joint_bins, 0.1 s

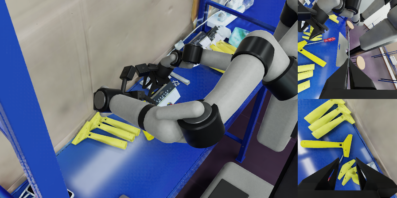R joints -3 0 -44 -111 -49 71 -57, 452 116 76, 31 46 -84, 88 -47 7, 45. L joints -36 83 -40 -103 46 16 -98, 320 259 223, -40 -79 -46, -78 4 62, 1. Camera -144 867 1081, 42 -53 -74, -79 -62 0

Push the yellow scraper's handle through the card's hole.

131 125 131 129 129 127 129 127 122 126 119 131 128 125 128 0
